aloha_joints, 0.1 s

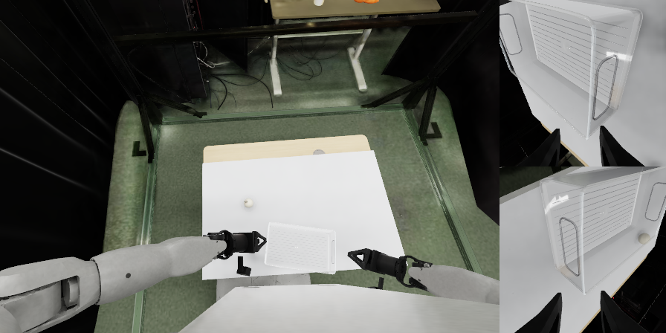R joints 3 -65 68 87 79 3 -18, 207 -297 126, 32 62 -71, 13 72 68, 32. L joints 21 43 -89 -85 -81 -9 -1, 265 24 118, 12 -71 -70, 10 71 -70, 32. Torso joints -65. Base. Camera 159 56 1043, 40 0 -92, -3 -100 -1
[0.371, 0.742, -1.559, -1.491, -1.417, -0.149, -0.024, 0.36, 0.056, -1.131, 1.193, 1.522, 1.378, 0.048, -0.316, 0.36, -0.065, 0.000, 0.000, 0.000]

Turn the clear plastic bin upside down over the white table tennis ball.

[0.371, 0.740, -1.560, -1.490, -1.417, -0.149, -0.024, 0.37, 0.053, -1.115, 1.194, 1.505, 1.385, 0.047, -0.321, 0.37, -0.065, 0.000, 0.000, 0.000]
